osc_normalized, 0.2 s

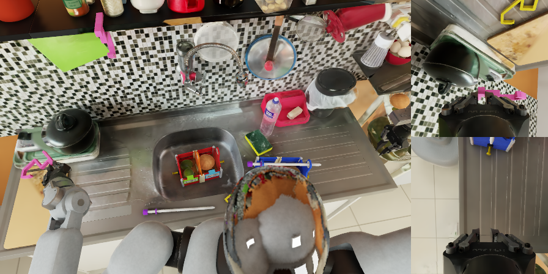R 441 -491 303, 0 0 -100, 96 29 0, 20. L 247 666 307, 59 65 -47, -80 55 -24, 14. Camera -108 80 1127, 54 7 -84, 12 -99 0

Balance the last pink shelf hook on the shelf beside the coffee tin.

[0.000, 0.000, 0.000, 0.000, 0.000, 0.000, 0.60, -0.001, -0.101, 0.324, -0.096, -0.157, -0.062, 1.00]
